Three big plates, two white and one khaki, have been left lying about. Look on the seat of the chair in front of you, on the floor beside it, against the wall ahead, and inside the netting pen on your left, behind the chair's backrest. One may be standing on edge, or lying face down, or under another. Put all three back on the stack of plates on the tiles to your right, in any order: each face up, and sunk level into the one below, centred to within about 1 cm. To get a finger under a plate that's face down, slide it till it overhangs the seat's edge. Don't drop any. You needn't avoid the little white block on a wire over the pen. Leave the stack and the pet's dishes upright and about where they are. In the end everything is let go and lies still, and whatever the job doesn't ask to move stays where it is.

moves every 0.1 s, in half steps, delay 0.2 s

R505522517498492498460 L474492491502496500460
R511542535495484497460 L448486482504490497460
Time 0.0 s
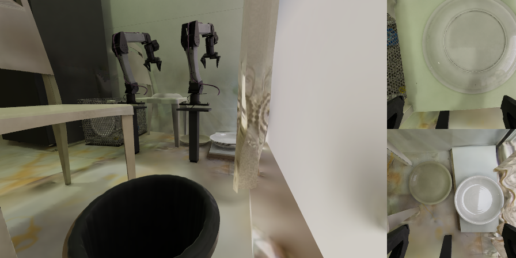C513 R535454567514589543595500469090 L417455603513590543596500471090

R513564548493476495460 L426480467506486497460
R513572559495472493479 L414478456507486497480
R512572561497468493488 L416480447506488497489
R508546549500474492500 L441492459502492500500
R506546550502474491500 L446496455500492500500
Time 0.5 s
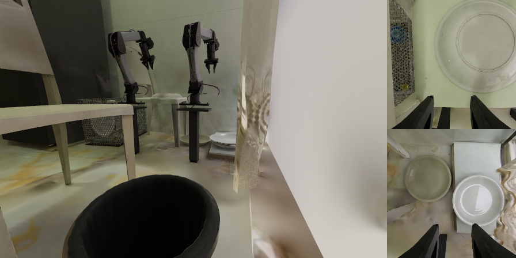C513 R537465572511591539597498477030 L406451600511587548598498480033

R503554548502470491500 L445500450500490500500
R502570551498468492500 L431498440504484501500
R502556542499474494500 L449498449504490501500
R499556545501472494500 L455500446505490503500
R498558543503470493500 L454504444505486503500
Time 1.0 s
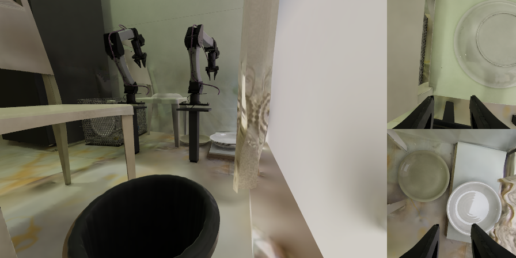C513 R539477579509592537599493492030 L393448592506584554600498491032

R495576546501468494500 L443506438505480505500
R495560538501474496500 L460506451503486504500
R493560538503472495500 L467506456503486506500
R493560538505470493500 L472510459503486507500
R490576541503466493500 L461510455504480509500
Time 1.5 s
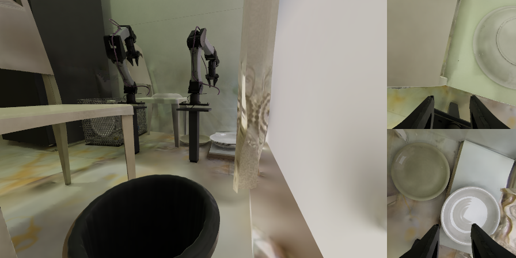C513 R540490585507593536599490507030 L382447581497580560600500505032

R488562533501472496500 L468506463503484507500
R490562531503472495500 L471506467502484510500
R488562533505470493500 L476510472500486510500
R486580531505466493500 L469510467500480512500
R485566525501472496500 L472506473500482510500
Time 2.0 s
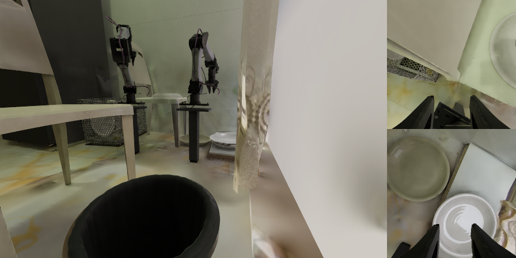C513 R540503589506593537596485522030 L376448575485578561598504519032

R487564525503472493500 L468508474498480511500
R485564527507470493500 L468510474494478511500
R481582526506466491500 L463512468494476513500
R481566518503474495500 L475508474496484511500
R481564520505472493500 L468508474494480511500
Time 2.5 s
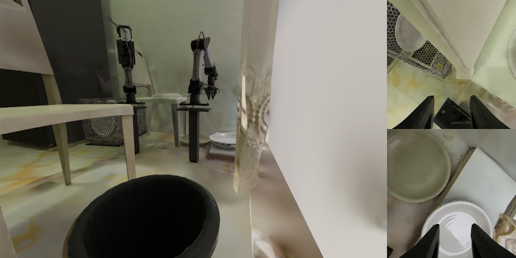C513 R539517592504593537591481537030 L371450570472577558594510533032

R482564522508470490500 L466508474490478512500
R479582518506464491500 L462510473488474512500
R480566510503472493500 L471508479490482510500
R480562512505470493500 L465510478489480508500
R478562514508468490500 L457510476487474507500
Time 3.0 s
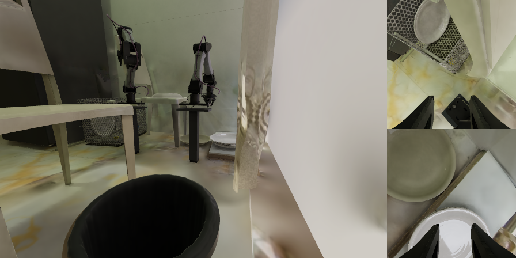C513 R536533593503593537583477551030 L365451566460577549588517545032

R473580509508464490500 L451512477485472507500
R467592498506462491500 L446510494483482505500
R467588498508462488500 L433512503481484506500
R471574506510462488500 L424510498479480506500
R471568506512462488500 L416510508481486506500
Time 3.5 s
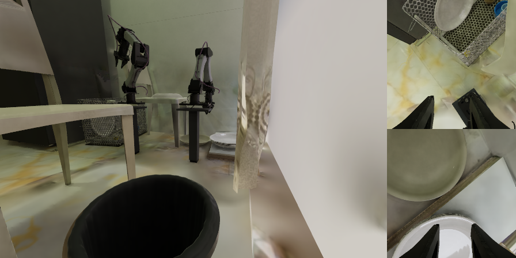C513 R533548592502593538571472565030 L357454561450580533577524559032

R470564504512464488500 L412510517483494505500
R469566496512464488500 L407512526485498505500
R473548499509472492500 L429508522489502504500
R473544497511472492500 L432508528491508506500
R473544495510470490500 L429512532493510505500
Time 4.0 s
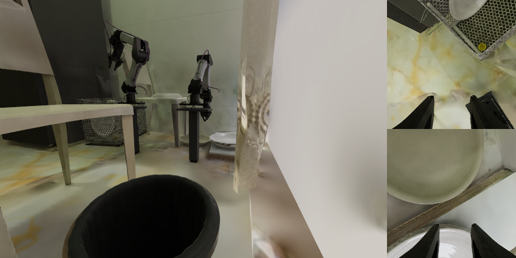C513 R529563589502591541554465576030 L342458564450584518573530562032

R464558485510466490500 L420516540493514503500
R468548482505472493500 L437512533496512503500
R468542484507472493500 L438516537496514503500
R469538488510470490500 L437514543499516504500
R465548478510466490500 L430518548501518504500
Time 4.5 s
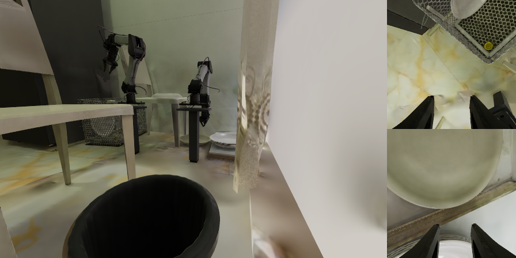C513 R526572586501590543541460582030 L330462569453587514576533556032

R467542476507472493500 L441514540501514504500
R469536477509472492500 L441514542503514506500
R468530482512470489500 L437514545503516507500
R464538472510468490500 L429524553503518504500
R466532474507474493500 L441516542503514504500
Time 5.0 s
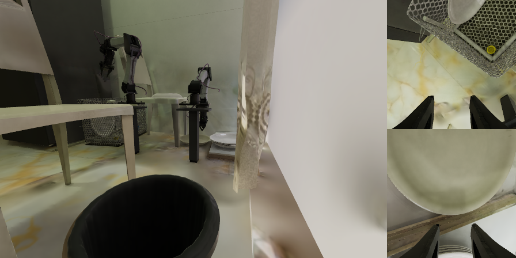C513 R522580582501588547524454585030 L319469577455588515582533547032

R468528472509472492500 L441514544503516507500
R468524472510470490500 L438508549506516509500
R464530460510468488500 L430518557506518509500
R466524464507474493500 L440512546505514507500
R473512477507478495500 L444514548506516509500
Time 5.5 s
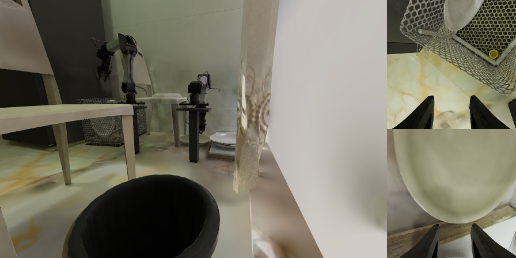C513 R518587577500586551507449586030 L310477584459590517586533539032

R480502490507482497500 L441514550506516509500
R479504488506484497500 L432524560506518509500
R477508478502486500500 L444520550505516507500
R479510476498490500500 L449522551508516509500
R484506481496492503500 L447522553508518511500
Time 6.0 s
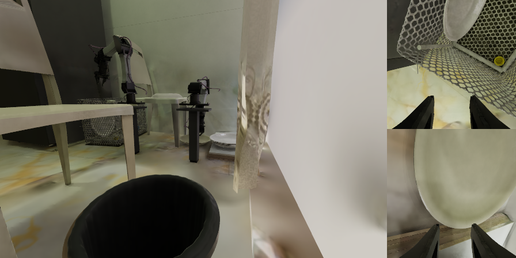C513 R515589574500584555496445584030 L300486592460590519589533531032

R485504487496494503500 L441532562508520509500
R487506484497494505500 L449524553505516507500
R487506484497496505500 L451524554506516509500
R487506484497496505500 L450524557508518511500
R489506486494498503500 L446538566508520511500
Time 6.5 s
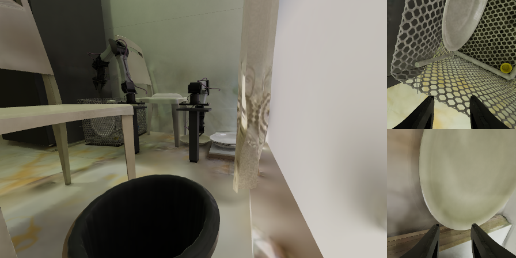C513 R514589573499583555493445583030 L292496598462590522591533524032

R493502493 L458530555508518509500
R497502496 L460534555506518509500
L459532559508520511500
L450544567508520511500
L462536554508516509500
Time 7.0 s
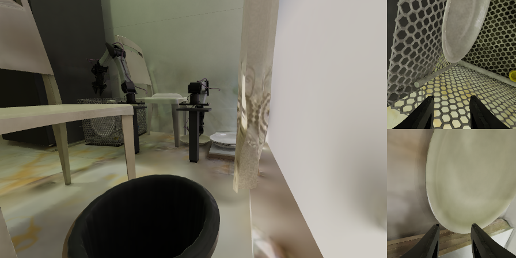C513 R513590571497584554492446584030 L285505605462589525592535517032

L465534552508516509500
L469526549508516511500
L467528551508516511500
R503498504 L472530546508516509500
R501498504 L475522541507514507500
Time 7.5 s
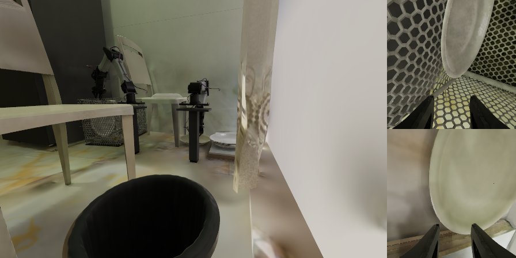C513 R512590571496585553493447584030 L280516612461588529592538510032

R501498504 L477514537507512507500
R503498504 L480502532507510507500
R503498504 L484502532507508507500
R501498504 L487504529505508505500
R501498504 L489508529505508505500
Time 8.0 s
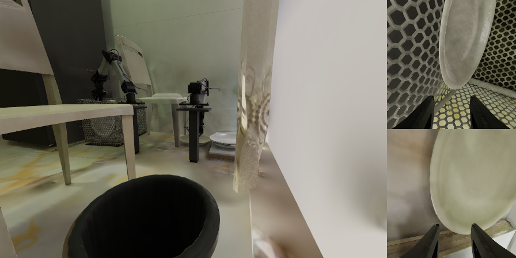C513 R512590571496585553493447584030 L277521615461587531592540505032

R503498504 L489512527505508503500
R503498504 L489512527505508503500
R501498504 L489508525505508503500
R501498504 L490502524505506503500
R501498504 L492496522507506503500
